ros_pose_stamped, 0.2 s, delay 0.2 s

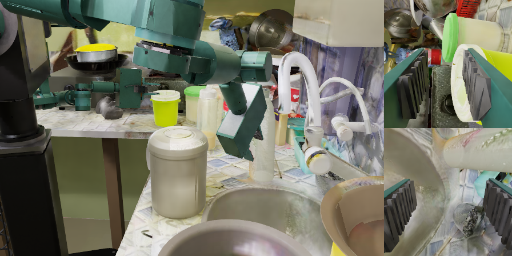R 568 -288 164, 45 44 -78, 59 50 63, 56. L 397 310 183, 93 33 -16, -11 -17 -98, 28. Camera 233 -1014 503, 22 91 -35, 97 -23 0
right_pose: {position: {x: 0.5676, y: -0.2883, z: 0.1644}, orientation: {x: 0.389, y: 0.859, z: 0.310, w: 0.119}}
right_gripper: {position: 0.0563}
left_pose: {position: {x: 0.3971, y: 0.3101, z: 0.1833}, orientation: {x: -0.648, y: 0.399, z: -0.406, w: 0.507}}
left_gripper: {position: 0.0281}

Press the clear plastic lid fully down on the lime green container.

right_pose: {position: {x: 0.5676, y: -0.2882, z: 0.1646}, orientation: {x: 0.389, y: 0.859, z: 0.311, w: 0.120}}
right_gripper: {position: 0.0557}
left_pose: {position: {x: 0.4096, y: 0.3282, z: 0.1800}, orientation: {x: -0.650, y: 0.413, z: -0.389, w: 0.505}}
left_gripper: {position: 0.0268}
